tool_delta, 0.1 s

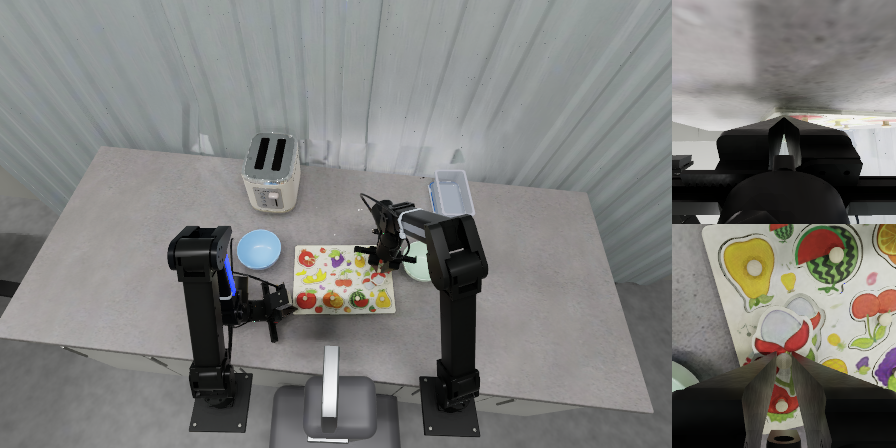R 146 976 437, -10 99 -13, -98 -8 17, 11. L -98 1020 332, 80 56 21, -25 0 97, 0. Camera 1037, 2 86 52, 100 -2 0

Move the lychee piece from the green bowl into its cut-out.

R499506508500502522489 L513500499498507499500
